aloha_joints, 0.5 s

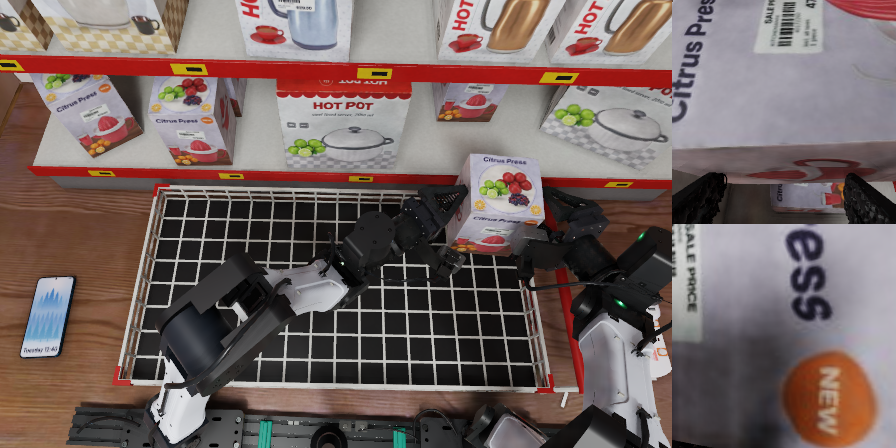R joints -33 74 38 8 -52 -102, 354 -326 228, 89 34 -29, 33 -5 94, 62. L joints -49 118 62 58 8 93, 366 -191 217, 57 -82 3, 8 2 -100, 62. Camera 21 4 864, 41 0 -91, 3 -100 1
[-0.857, 2.058, 1.075, 1.019, 0.132, 1.623, 0.69, -0.578, 1.285, 0.669, 0.142, -0.915, -1.780, 0.70]

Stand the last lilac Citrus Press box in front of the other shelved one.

[-0.893, 2.101, 1.327, 0.879, 0.000, 1.696, 0.69, -0.477, 1.583, 1.031, 0.127, -1.192, -1.777, 0.69]
